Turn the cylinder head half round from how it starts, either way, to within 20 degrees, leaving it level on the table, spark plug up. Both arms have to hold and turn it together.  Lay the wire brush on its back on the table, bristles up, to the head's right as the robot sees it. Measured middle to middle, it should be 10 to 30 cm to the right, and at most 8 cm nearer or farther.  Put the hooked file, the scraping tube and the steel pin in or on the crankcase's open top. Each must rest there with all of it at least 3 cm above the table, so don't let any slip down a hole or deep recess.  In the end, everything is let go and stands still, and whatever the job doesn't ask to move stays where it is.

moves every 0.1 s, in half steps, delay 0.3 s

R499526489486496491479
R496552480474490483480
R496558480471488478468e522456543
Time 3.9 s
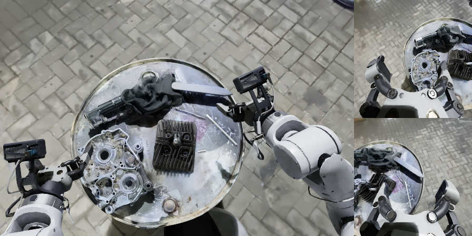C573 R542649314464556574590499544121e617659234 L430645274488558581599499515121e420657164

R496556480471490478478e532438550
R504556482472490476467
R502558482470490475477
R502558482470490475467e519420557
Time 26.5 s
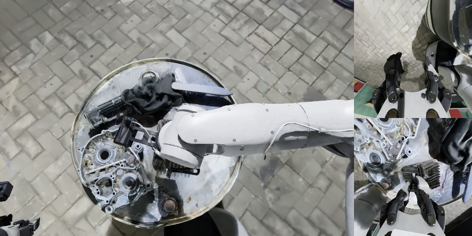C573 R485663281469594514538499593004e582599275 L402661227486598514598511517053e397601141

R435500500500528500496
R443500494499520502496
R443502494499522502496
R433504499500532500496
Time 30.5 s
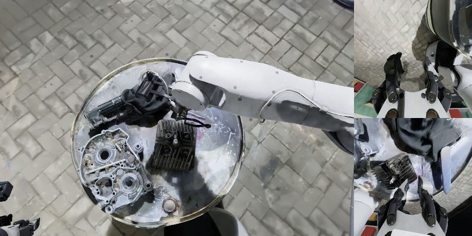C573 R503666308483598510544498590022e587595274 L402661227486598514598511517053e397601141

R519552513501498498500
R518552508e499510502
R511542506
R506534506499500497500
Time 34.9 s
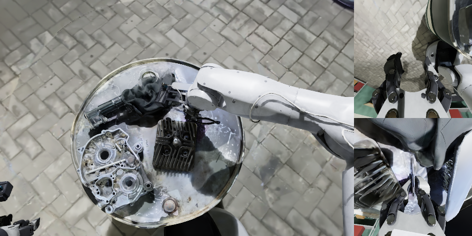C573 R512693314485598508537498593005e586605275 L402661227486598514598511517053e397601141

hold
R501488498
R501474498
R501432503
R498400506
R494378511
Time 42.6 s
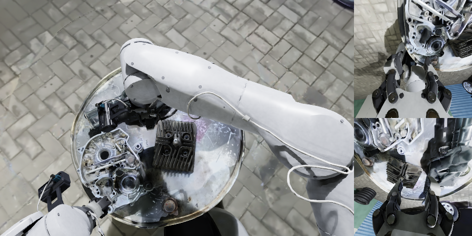C573 R482662299494599489477510597056e553589269 L454662239500599514571490570053e409559180

R520510509 L547504524501478496500
R513506504 L553504524502480494500
R508506501 L563506525501476492500e560478547
R508506501e494488494 L558506523500478494500e560482543
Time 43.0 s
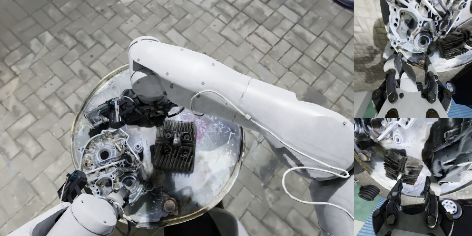C573 R487664300498599488480511597056e554587268 L465663243502599516558486580053e421551191

R508508501e492486493 L555504524502478494500
R509508503501500496500 L563504527502474492500
R506508500 L556504523502478494500
R504508499 L556506523502478494500
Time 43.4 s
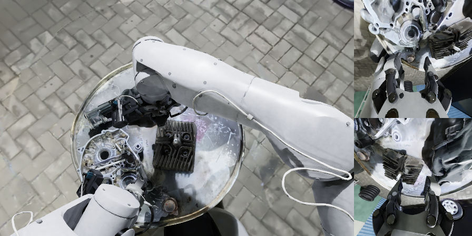C573 R488665300497599488480512597056e554586268 L476664247504598517544483588053e430549199

R506512500499500497500 L563506527501476492500
R506512500e491494495 L556506523501480492500
R506512500e490492492 L554506528502476492500e431610564
R506508502 L559510532501470492500e406666581
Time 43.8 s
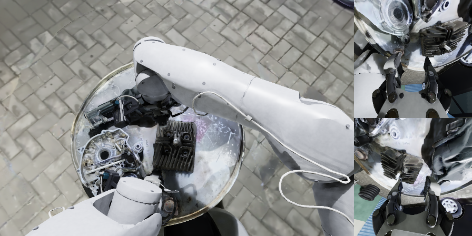C573 R489666301499599488480512597056e554585268 L490665253507598519523480595053e436553208

R504508499501500498500 L554510520496476486500e443630559
R505508497 L546510519494480494500
R504510499 L532508530493478502500
R504510499 L536510525492480499500
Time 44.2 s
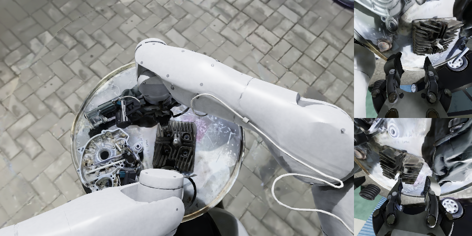C573 R490667301499599487481512597056e553584267 L498666259506597522508478597053e431568218

R504508499 L523508514494488498500
R504508499499500497500 L517506514496490501500
R504508499e491496495 L511506516497488503500
R503508499e493494496 L514506515496488501500
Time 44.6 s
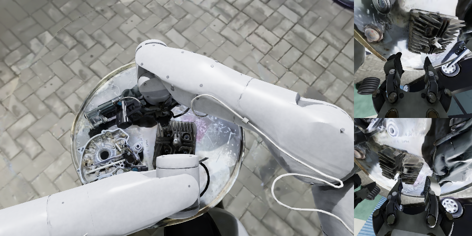C573 R491668301500599488480512597056e553584267 L504668264502598519494482598053e431585226

R504504501 L511504512496490499500
R503504499 L511504512498492499500
R503504499 L508504509497494501500
R504504501 L508504509497492501500
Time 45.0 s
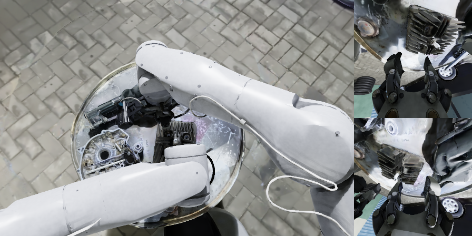C573 R491669301501599487481513597056e552584267 L506669267499599517487484598053e434590229

R504504501 L507504511497492501500
R502504501 L506504506
R503504499 L504502501
R503504499
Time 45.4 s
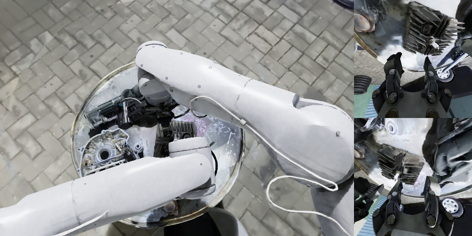C573 R491669301501599487481513597056e552584267 L507669269498599515482485597053e437593230

hold
hold
hold
hold
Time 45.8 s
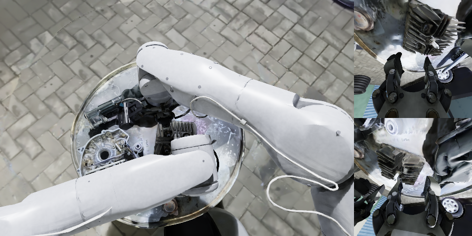C573 R492670301501599487481513597056e552584267 L508670269497599515481485597053e438594231

R500526500501502498500 L500524500
R498546499 L499544502
R499552496 L496550499e511486504
R499528497 L498528499e510476501
R500522500 L491518503
R498524499 L497522501
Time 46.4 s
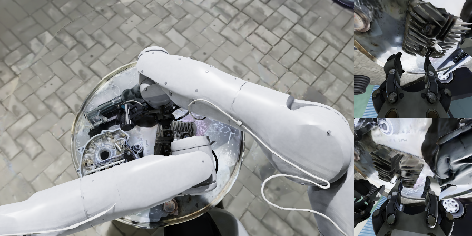C573 R492675301501599488482512598056e551586267 L508675269498599514481486597053e438595231

R501528498 L498526499
R501522498 L500520500e509488503
R500516500 L497516501e510484501
R498514499 L495512503
